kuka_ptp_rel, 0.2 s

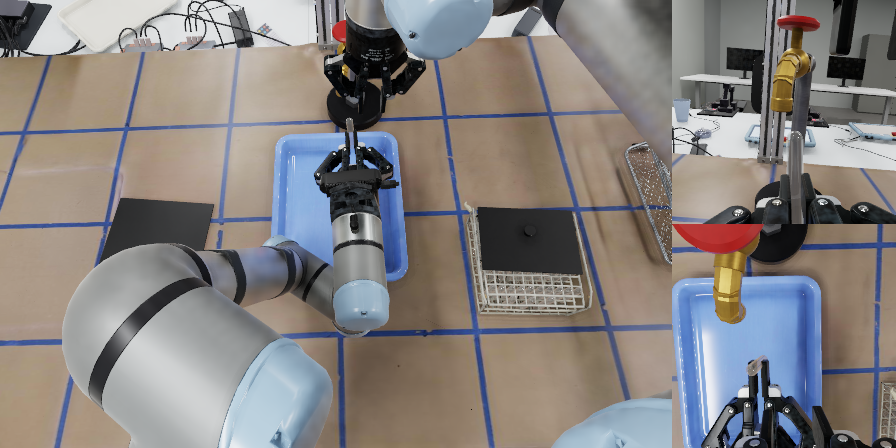R joints 106 -67 69 -94 -91 16, 605 -62 286, 0 0 -100, 0 -100 0, 30. L joints -126 -140 -102 56 126 -9, 614 -33 184, 100 1 -10, 2 -100 10, 10. Camera 176 -17 806, 41 2 -91, -2 -100 -3

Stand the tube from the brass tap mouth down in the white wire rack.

R: PTP_REL {A1 0.00, A2 0.34, A3 1.85, A4 -2.22, A5 0.00, A6 0.01}
R: GRIP(30.0)
L: PTP_REL {A1 -0.43, A2 -0.43, A3 0.69, A4 1.57, A5 0.28, A6 2.47}
L: GRIP(0.1)
